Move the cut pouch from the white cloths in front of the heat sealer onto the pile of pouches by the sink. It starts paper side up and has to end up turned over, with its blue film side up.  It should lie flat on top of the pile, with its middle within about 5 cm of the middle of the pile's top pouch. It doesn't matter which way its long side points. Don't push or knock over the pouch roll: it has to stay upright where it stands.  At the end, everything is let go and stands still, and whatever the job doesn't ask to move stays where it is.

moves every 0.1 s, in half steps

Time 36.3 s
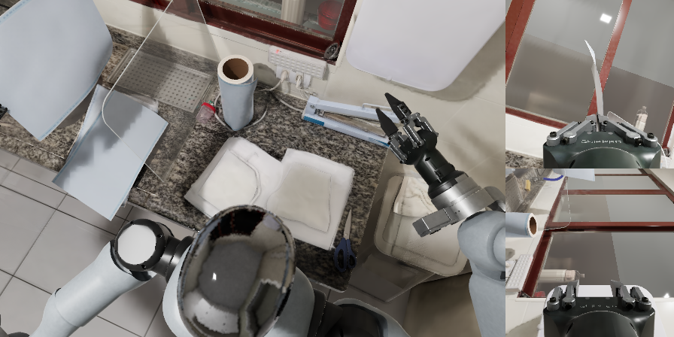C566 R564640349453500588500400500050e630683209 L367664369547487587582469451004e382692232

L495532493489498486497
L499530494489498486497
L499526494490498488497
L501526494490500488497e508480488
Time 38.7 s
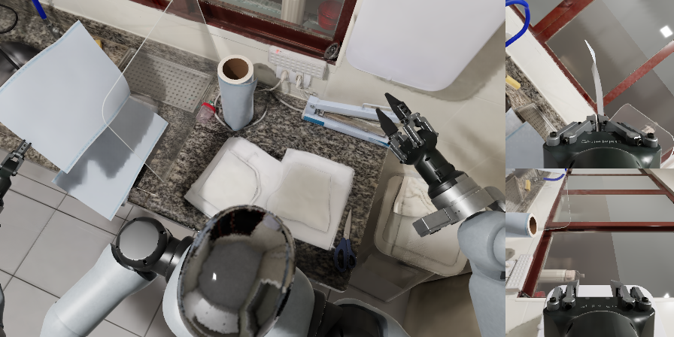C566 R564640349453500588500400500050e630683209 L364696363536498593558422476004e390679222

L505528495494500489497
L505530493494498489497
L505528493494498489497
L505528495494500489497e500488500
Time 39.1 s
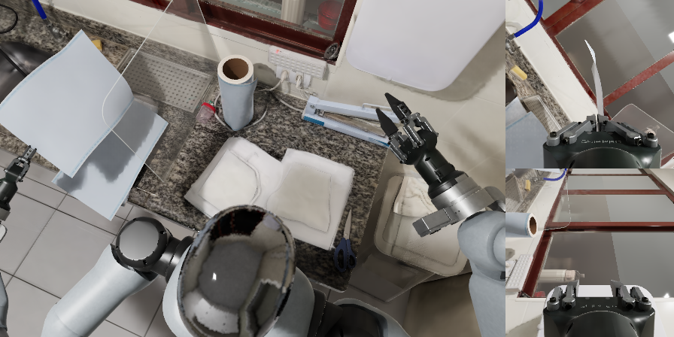C566 R564640349453500588500400500050e630683209 L364701362535499594553418480004e391680222

L505524495494500491497e498484502
L503524495494498491497
L503526495496498491497
L507528495494500489497
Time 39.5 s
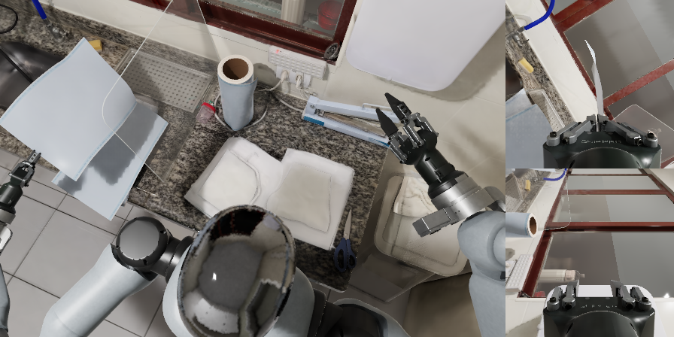C566 R564640349453500588500400500050e630683209 L365707361534501594548413484004e391678222

L507528495494498489497e500490500
L505528495494498489497
L507530495494500489497
L505528495494500489497
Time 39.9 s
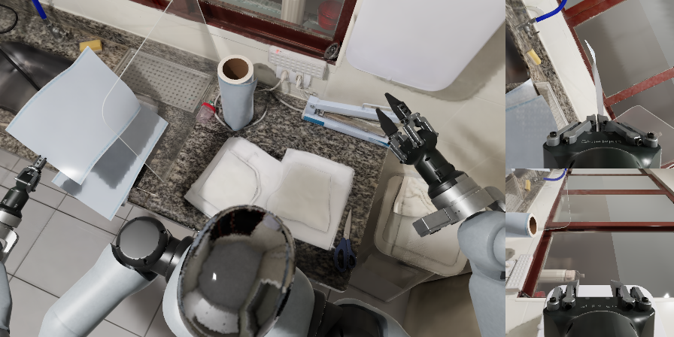C566 R564640349453500588500400500050e630683209 L365712360533503594542410488004e391677222

L501518496497498493497
L503518495497498494497
L505522495497498493497e496490503
L507526495496498489497e495488505
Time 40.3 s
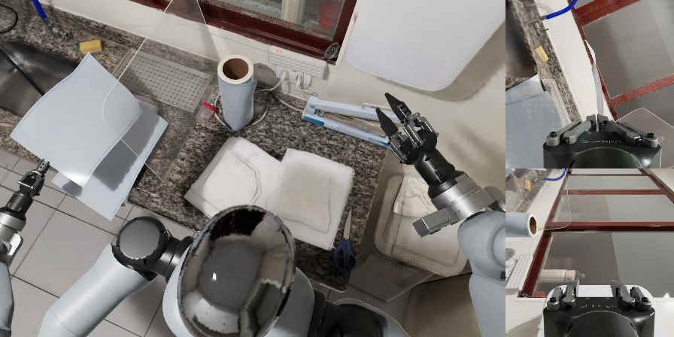C566 R564640349453500588500400500050e630683209 L365717359531504595538408492004e391676222

L509528496494500489497
L509528496494500491497
L507528497494500491497
L507528495494498489497
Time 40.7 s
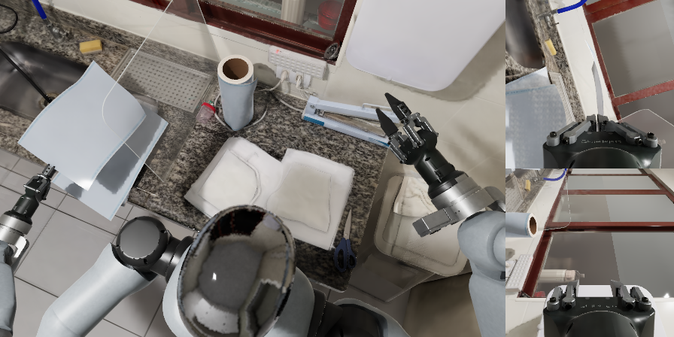C566 R564640349453500588500400500050e630683209 L366724358530507595531405497004e390676223

L505522495496498491497
L507522495497500493497
L507524495496500491497e493492507
L507528495496498491497e491490508
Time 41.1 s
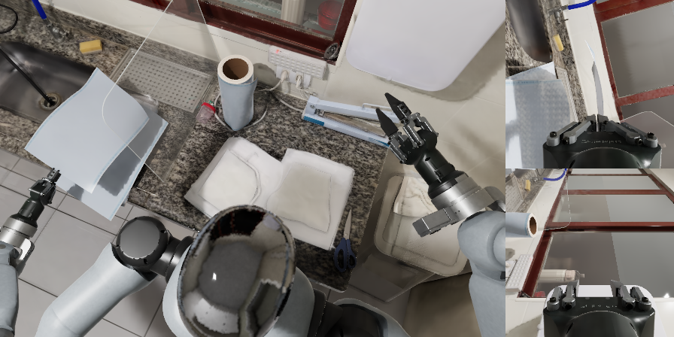C566 R564640349453500588500400500050e630683209 L367729357530508595525403500004e389675223

L507528495494498491497
L507528495494498491497
L509528496494500491497
L509528496496500489497
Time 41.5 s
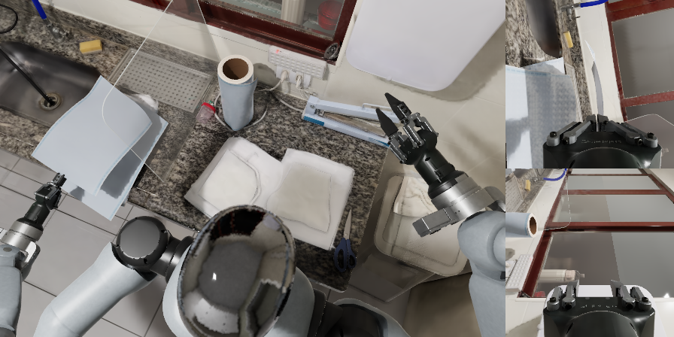C566 R564640349453500588500400500050e630683209 L368735356529510595519402504004e389675224

L507526497496498491497
L506518497497498494497
L506514497499500494497e493492507
L507516497499498492497e493492507
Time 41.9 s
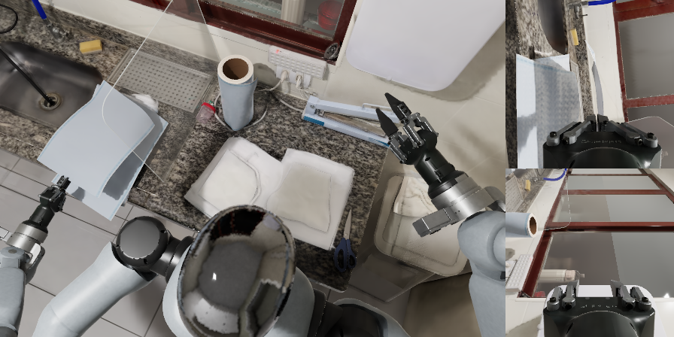C566 R564640349453500588500400500050e630683209 L369739355529510595515401506004e388676225

L505520495497498494497
L507518495497500494497
L507514497497500494497
L506514499
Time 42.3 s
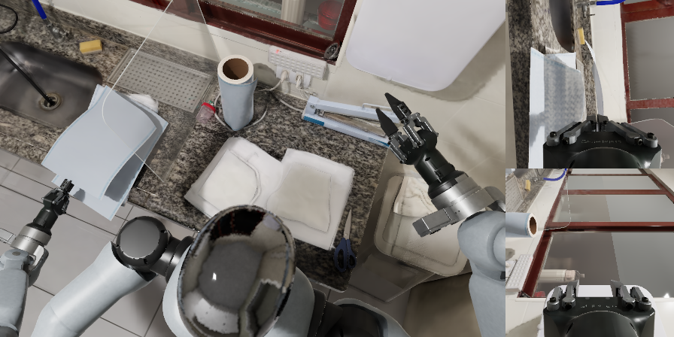C566 R564640349453500588500400500050e630683209 L370743354528512595512401509004e387675225

L506512499497500494497
L506512499
L504510497499500496497
L504510497499498496497
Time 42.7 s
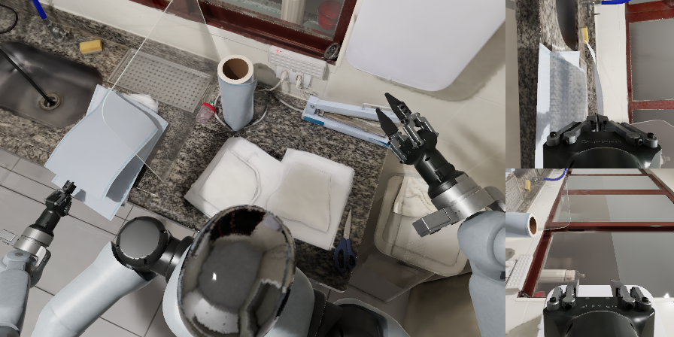C566 R564640349453500588500400500050e630683209 L371745354528513595509401511004e387676226

L504508499e495494507
L506508499499500496497e493492507
L506508499
L504508497499500496497
